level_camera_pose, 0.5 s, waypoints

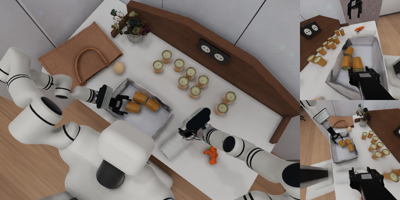R 147 942 155, -28 89 35, 78 0 63, 59. L -123 1075 274, 70 72 -3, -30 26 -92, 61. Camera 1118, -1 96 27, 100 1 0
R537736289472589535578500563059 L469769319570572497470526408061

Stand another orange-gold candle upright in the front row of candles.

R537736289472589534578500563060 L473773318570572497470526408062
